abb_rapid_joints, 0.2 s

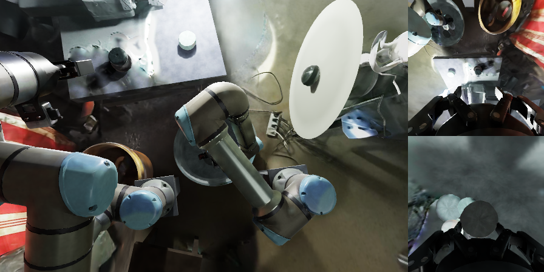R joints 121 -10 131 -211 -86 21, 170 25 113, -5 5 -100, -24 97 6, 88. L joints 73 -127 112 -104 -82 -14, 368 360 902, 49 3 -87, -5 100 0, 87. Camera 132 69 1369, 12 -1 -99, -8 -100 0
T_ROB_R: MoveAbsJ [121.3,-9.5,130.7,-210.7,-86.3,20.7], vmax, fine, tool0;
T_ROB_R: g_MoveTo 87.6;
T_ROB_L: MoveAbsJ [73.2,-126.7,111.5,-103.5,-82.4,-13.9], vmax, fine, tool0;
T_ROB_L: g_MoveTo 87.5;

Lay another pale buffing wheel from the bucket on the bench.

T_ROB_R: MoveAbsJ [121.7,-8.7,130.7,-211.6,-86.4,21.2], vmax, fine, tool0;
